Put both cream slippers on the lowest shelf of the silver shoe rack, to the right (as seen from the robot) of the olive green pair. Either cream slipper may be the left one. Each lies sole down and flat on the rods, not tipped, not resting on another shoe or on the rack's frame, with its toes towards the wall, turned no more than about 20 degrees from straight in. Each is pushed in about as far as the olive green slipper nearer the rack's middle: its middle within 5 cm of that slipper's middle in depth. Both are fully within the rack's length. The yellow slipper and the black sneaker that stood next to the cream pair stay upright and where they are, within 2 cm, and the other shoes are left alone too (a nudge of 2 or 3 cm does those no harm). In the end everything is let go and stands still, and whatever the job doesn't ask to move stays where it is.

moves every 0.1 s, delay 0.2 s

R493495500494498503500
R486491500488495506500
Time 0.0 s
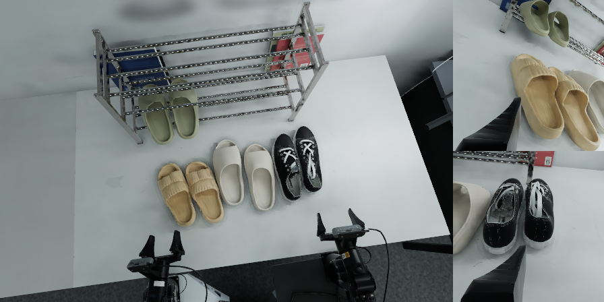C574 R594746265491540591598489514100 L450741246499530595587453516100

R471484506477493508500
R460480512470492509500
R459487514471494506500
R460492515479498502500
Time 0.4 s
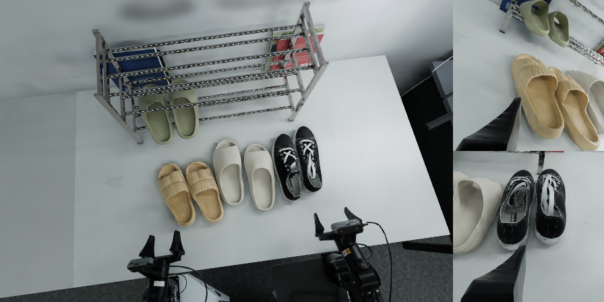C574 R588744265483555582598498522100 L450741246499530595587453516100

R454497519480501497500
R444503521482502494500
R434510521484501493500
R432520513489501492500
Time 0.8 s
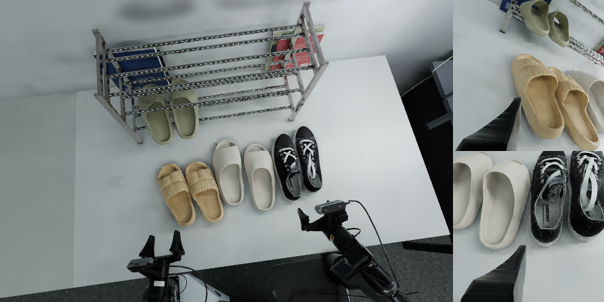C574 R572741270478575562596508525100 L450741246499530595587453516100

R432525507493501492500
R447523502497501493500
R461517501499501495500
R481509501501501496500
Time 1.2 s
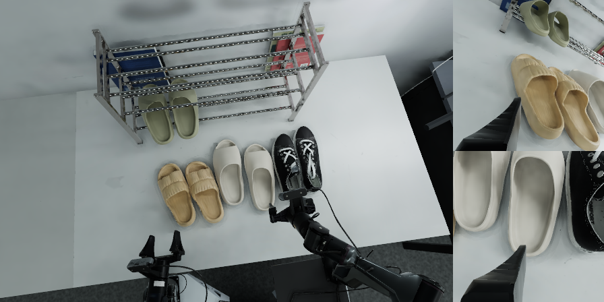C574 R550748273485585550597503525100 L450741246499530595587453516100

R492503502
R499500502
R500499503
R501499503
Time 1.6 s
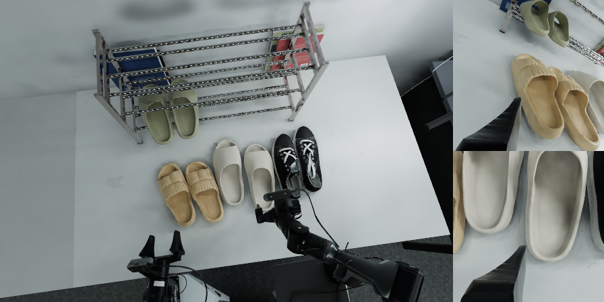C574 R542752272487586549597501524100 L450741246499530595587453516100

R500499502
R500499502
hold
hold
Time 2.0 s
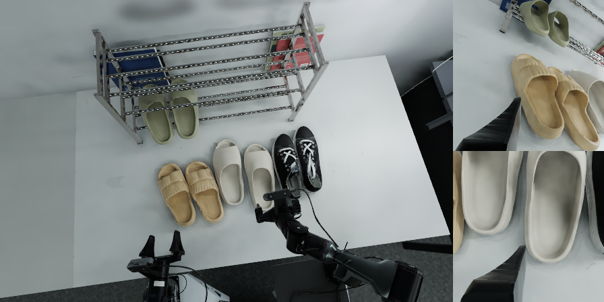C574 R542752273488586550597500524100 L450741246499530595587453516100

hold
hold
R498510500
R495521499500501500500
R492537501501502501500
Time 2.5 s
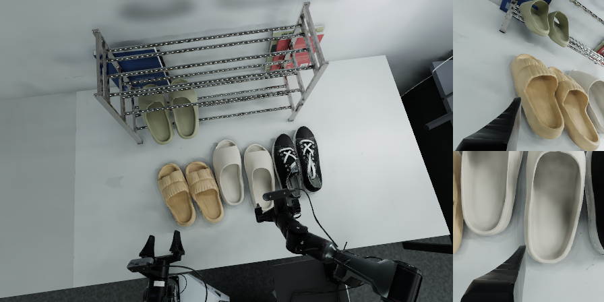C574 R542752273489586550597499524100 L450741246499530595587453516100

R489550502501502501500
R490547507
R492540511
R495529513
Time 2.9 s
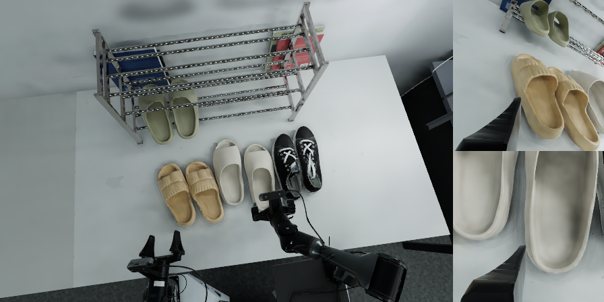C574 R540763275491585552598497521100 L450741246499530595587453516100

R499523513
R501517509
R501513506
R501508503
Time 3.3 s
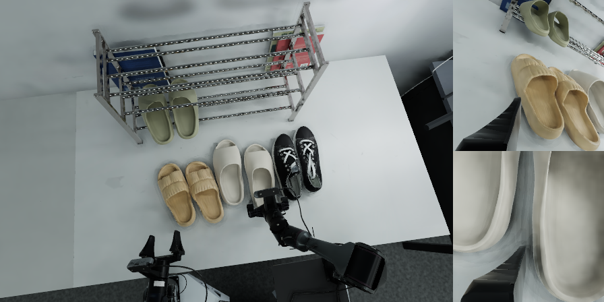C574 R537773278490585552597498522100 L450741246499530595587453516100

R501504501
R501502499
R502502499
R502502499
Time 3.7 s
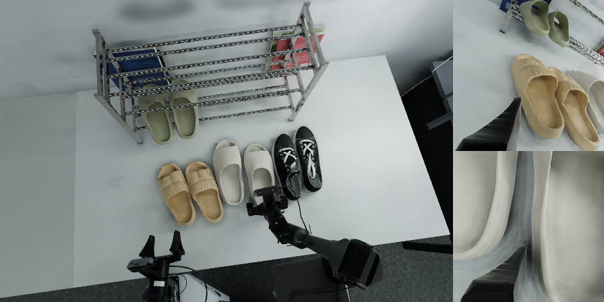C574 R537775280490585552597498522100 L450741246499530595587453516100

R502502499
R502502499
R502501499
R502501499
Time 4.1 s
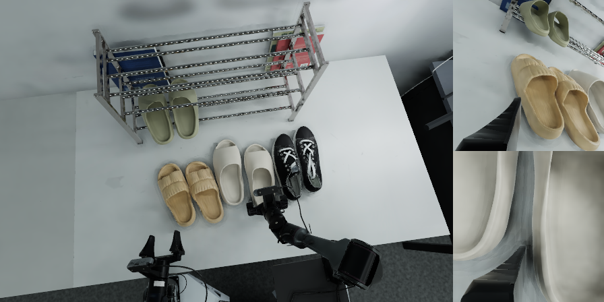C574 R537775280489585552597499522100 L450741246499530595587453516100

R502501499
hold
hold
hold
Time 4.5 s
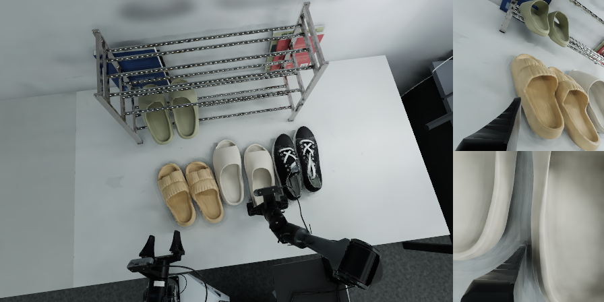C574 R537775280489585551598499522100 L450741246499530595587453516100

hold
R500500500500501500460
R500500500500501500460
R500500500500500500460
R500500500500500500460
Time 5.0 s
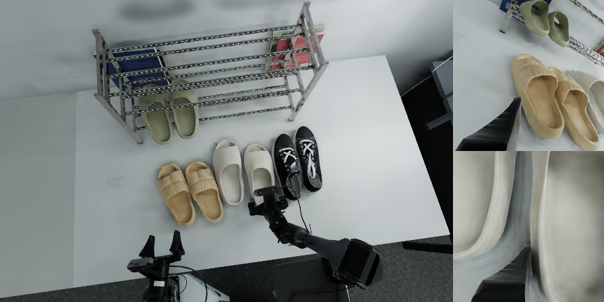C574 R537775280489585551598499522090 L450741246499530595587453516100

R500500500500500500460
R500497500
R500495501
R500486502
R499478504
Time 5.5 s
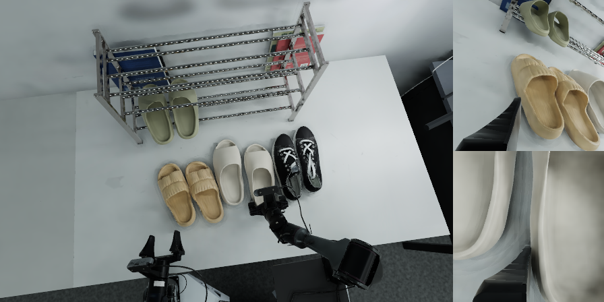C574 R538775279489585551598499522089 L450741246499530595587453516100

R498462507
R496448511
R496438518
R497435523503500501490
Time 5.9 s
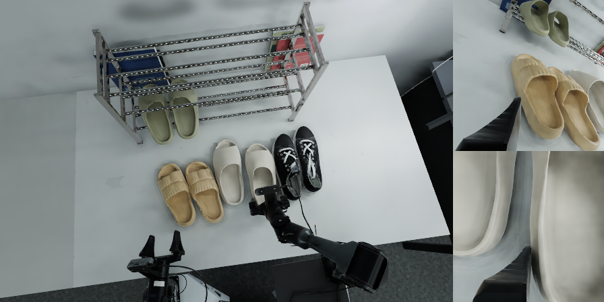C574 R538769279490586550598499521089 L450741246499530595587453516100

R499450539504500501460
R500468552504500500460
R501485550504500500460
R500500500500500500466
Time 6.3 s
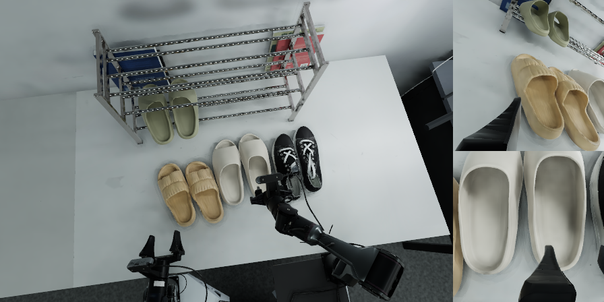C574 R537752289490585552598500519042 L450741246499530595587453516100

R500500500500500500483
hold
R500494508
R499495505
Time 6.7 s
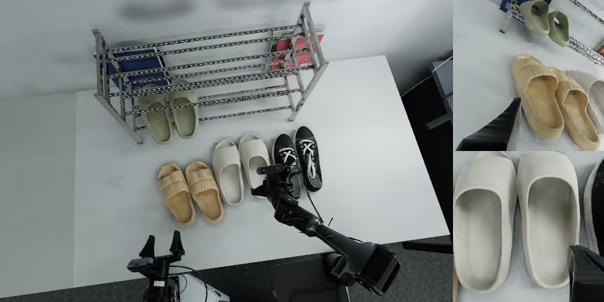C574 R538752294491585552598499518000 L450741246499530595587453516100

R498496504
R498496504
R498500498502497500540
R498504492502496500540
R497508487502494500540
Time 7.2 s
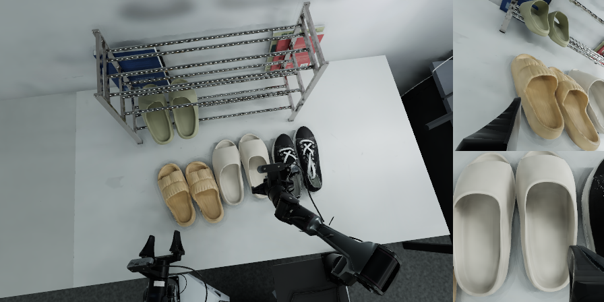C574 R538751295491585553598499518006 L450741246499530595587453516100

R496508484502494501540
R495506484503493502540
R495506484503493502539
R495506483503493502523
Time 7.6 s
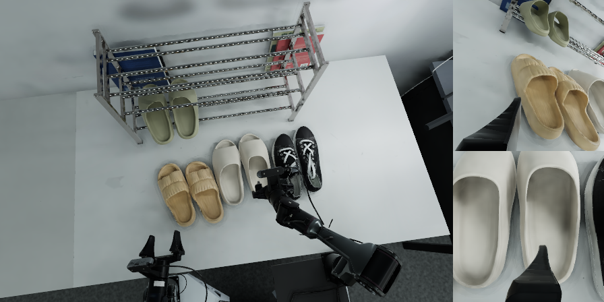C574 R539754291490584553597497522069 L450741246499530595587453516100

R495507483502493502508
R496510489502495502500
R496513494501497502500
R495521501
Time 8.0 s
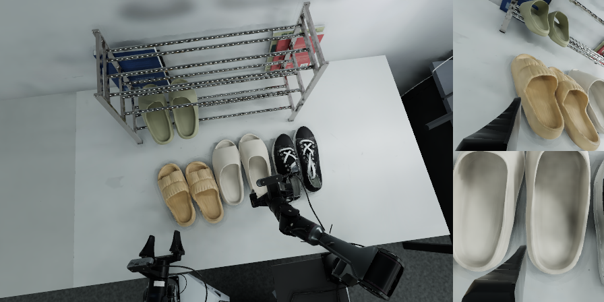C574 R538758286487583553596497528099 L450741246499530595587453516100

R495530504
R494533510
R494532514
R495526515
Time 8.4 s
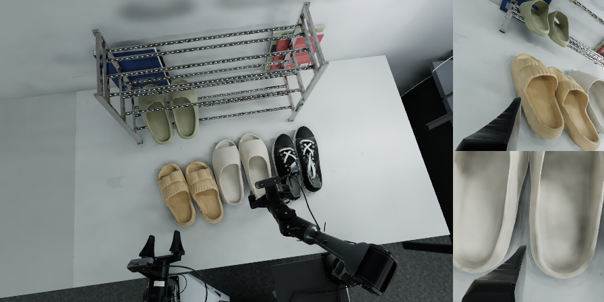C574 R537764287485583554596498530099 L450741246499530595587453516100

R494521513
R494513511
R494508508
R496504505
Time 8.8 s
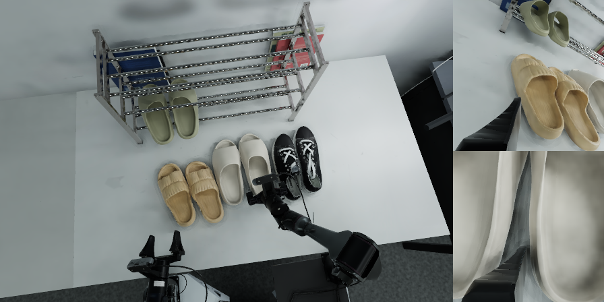C574 R536774291485583553595498530099 L450741246499530595587453516100

R497502503
R498500502
hold
hold
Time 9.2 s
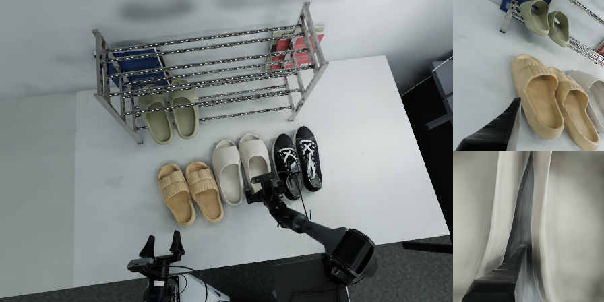C574 R535775292484583553595499531099 L450741246499530595587453516100

hold
R499500500500499501460
R499500500500500501460
R499500499500500500460
R500500499500500500460
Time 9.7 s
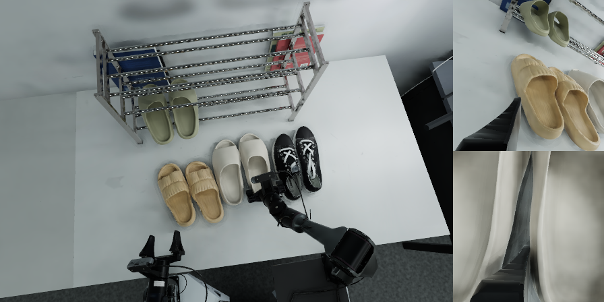C574 R535775293483583553595499531091 L450741246499530595587453516100

R500500499500500500460
R500498500
R500495500
R500487501
R499478502
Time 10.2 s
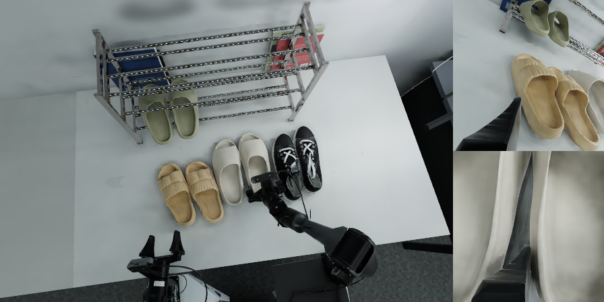C574 R535775293483583553595499531091 L450741246499530595587453516100

R498462505
R498448509
R500439514503501500490
R503437516503503500490
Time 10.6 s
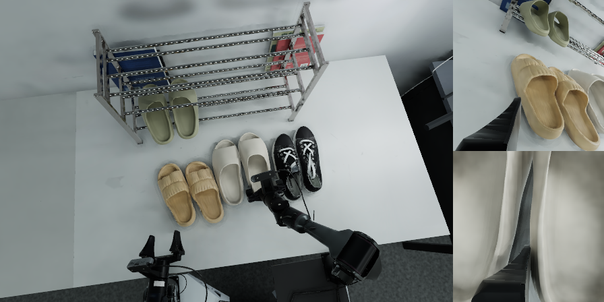C574 R534769293483584552595500531091 L450741246499530595587453516100

R508454519503507500490
R511471521504510501490
R509486515503508501490
R505491509502505502490
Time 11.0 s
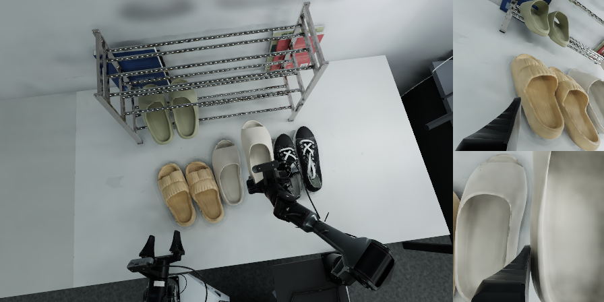C574 R535753299487582555597498526091 L450741246499530595587453516100

R501493505
R500494504
R499495503
R500495503
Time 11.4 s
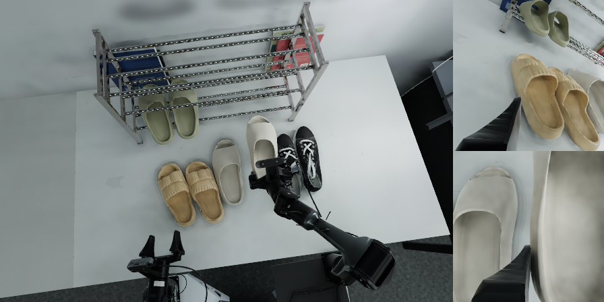C574 R537751301489581557598499520091 L450741246499530595587453516100

R500496502
R500497502
R500497501
R500498500
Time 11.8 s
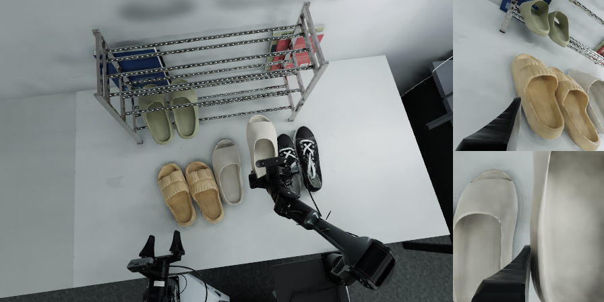C574 R537751302489581557598500520091 L450741246499530595587453516100

hold
hold
R498499512 L506497502495503499460
R497499523 L511495503489506498460
R494500542500499500490 L520490510480511498460
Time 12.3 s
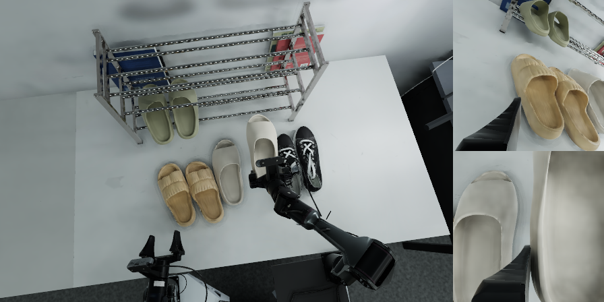C574 R536750302489581558598500519091 L450741246499531595587453516093

R492503554 L528488515473514498460
R489504561499497500490 L530492520472514499466
R491504540499497500490 L527495519479509502483
R491504539499497500490 L530497525478507505500
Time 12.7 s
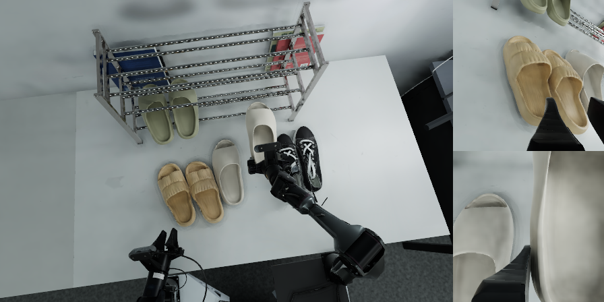C574 R535749317490581558598499519091 L456738249511551585588455516031

R490503546 L538501535478505510500
R488503557 L546504543479505513500
R491503557 L551511541484504515500
R492504553499498500490 L553515537488504516500
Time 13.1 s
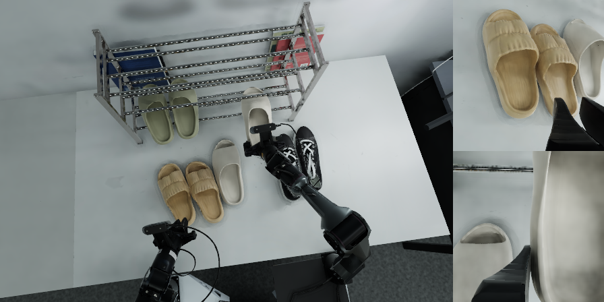C574 R532750333489581558598499520091 L467737259515573567592465518020

R493506543 L556520532492503516500
R493508535 L558523529495502516500
R494512523 L560525523499502515500
R495515514 L560527519502503514500
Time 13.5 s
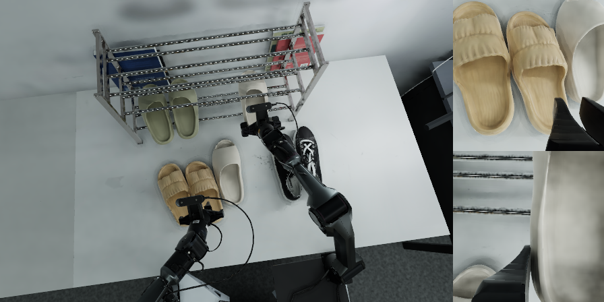C574 R530751350489581558598499521091 L486743271504584554597484517020

R496514507 L547522512503502511500
R496511504 L534517507503501508500
R496505503 L517508503503500505500
R495500503501499502490 L507502502502500503500
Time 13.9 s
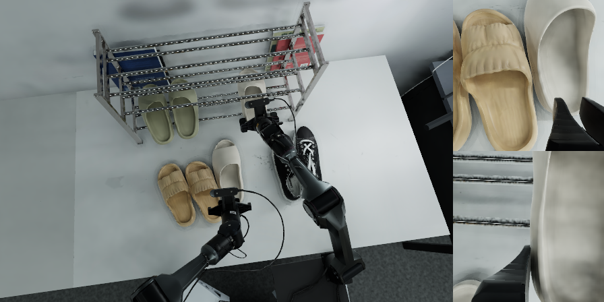C574 R529756355489582556598498522091 L505752278495584555599497512020

R495499503502499503490
R495498503502499503490
R495499503502499502490
R496500502
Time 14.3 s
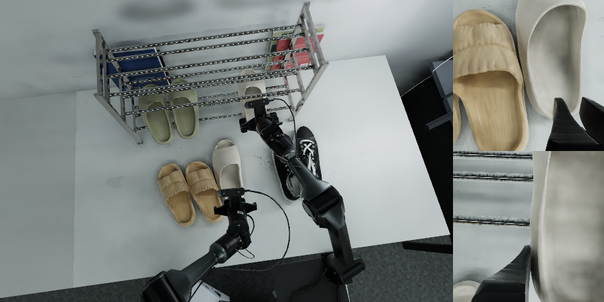C574 R529757355489582556598498522091 L508754278494583556599499512020

R497500501
R498501500
R499502500
hold
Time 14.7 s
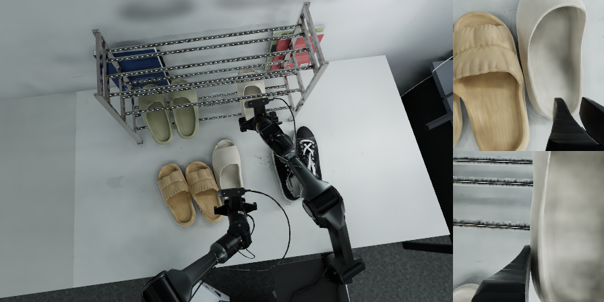C574 R528756356488581557598499522091 L508754278493582556599501512020

hold
hold
R500500500499500500514 L499506510
R500500500500500500510 L498511520
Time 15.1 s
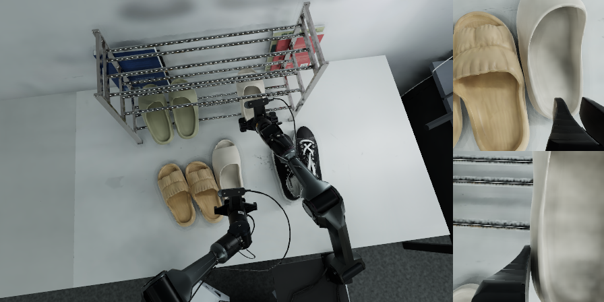C574 R528756356487581557598500522091 L508754278493582556599501512020

R500500500500500500509 L498521534
L498529545
R502498495 L500530535
R503495491 L501526521
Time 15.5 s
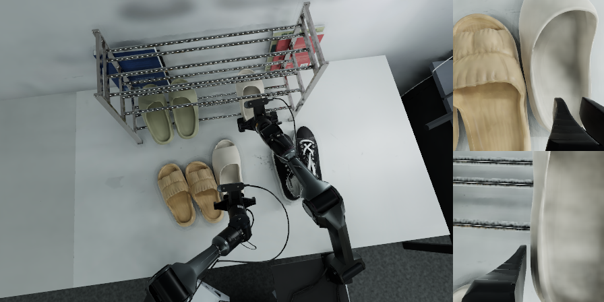C574 R528756356487581558597500523099 L506758285490583556599502514020

R504488482 L502519509
R505482475 L503513504
R514472464 L508509502
R521466456 L513506501
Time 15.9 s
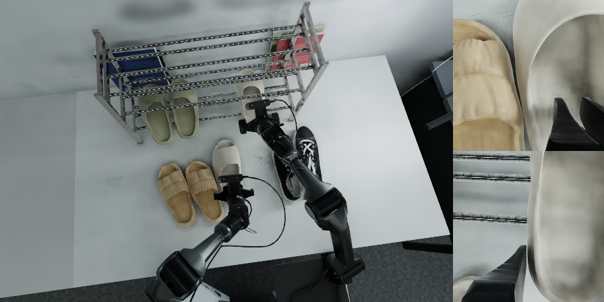C574 R530754353487581557597500522099 L506766292491582556599503513020

R539468462 L518503502
R554474471 L523500503
R565480479 L522500502
R570483482 L521502501
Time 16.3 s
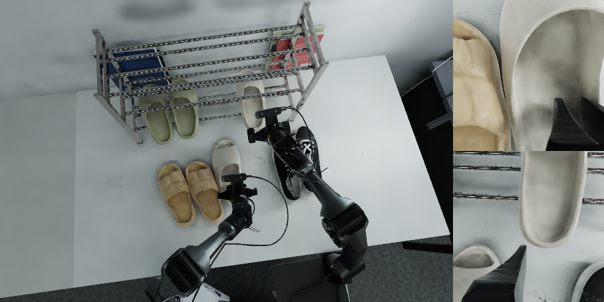C574 R538743340487581557597500522099 L510768293492582557599502512020

R555487486 L513501498
R540490489 L506500497
R520496493 L502491496
R507500495 L501481497
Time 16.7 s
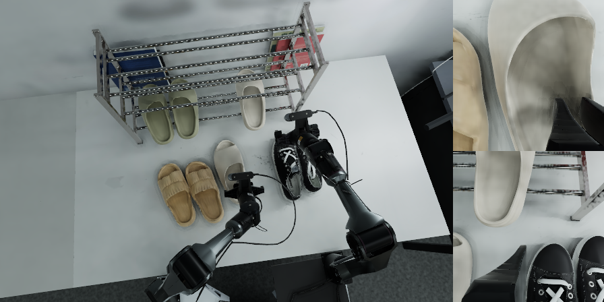C574 R560737336488581558598500521099 L516768294492582557599501513020

R501502496 L502471490499497500540
R499502497 L502463482500493499540
R499502497 L503465470500488498540
R499501498 L503471462500484498540
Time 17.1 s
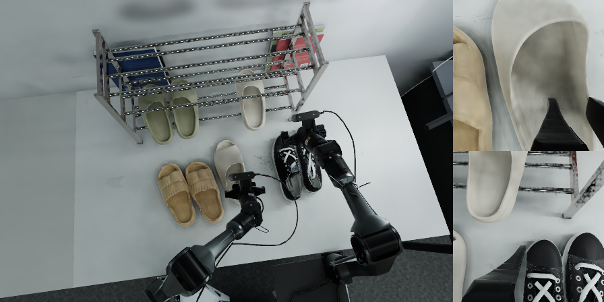C574 R563736335487581558598500522099 L516763293490582556599503514043

R499501498 L502478465500485498533
L501483471500487498517
L499488484500492498500
L499492492499495498500
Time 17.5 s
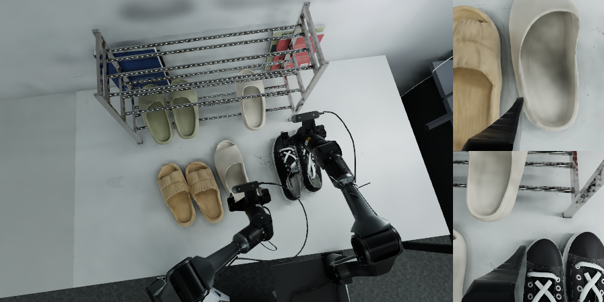C574 R563736335487581558597500522099 L518755282482582555596503528097

L499494497499498498500
L499495498
L499495498
L499495499
